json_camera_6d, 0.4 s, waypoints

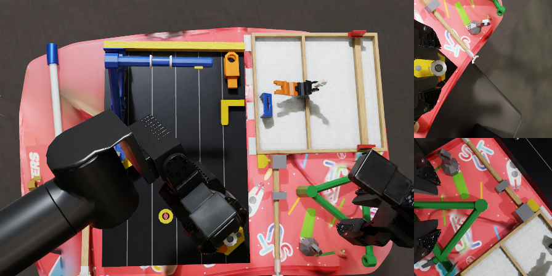R 259 133 798, -26 13 96, 56 -78 26, 37. L 32 162 753, 40 61 68, -75 64 -14, 24. Camera 858, 8 -14 -99
{"right": {"position": [0.259, 0.133, 0.798], "rotation": [-0.783, -0.607, -0.136, 0.564, -0.785, 0.258], "gripper": 0.037}, "left": {"position": [0.032, 0.162, 0.753], "rotation": [0.523, 0.461, -0.717, -0.753, 0.644, -0.136], "gripper": 0.024}}

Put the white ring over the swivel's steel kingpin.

{"right": {"position": [0.254, 0.136, 0.813], "rotation": [-0.780, -0.612, -0.129, 0.571, -0.781, 0.253], "gripper": 0.032}, "left": {"position": [0.030, 0.163, 0.762], "rotation": [0.524, 0.461, -0.716, -0.753, 0.643, -0.137], "gripper": 0.008}}
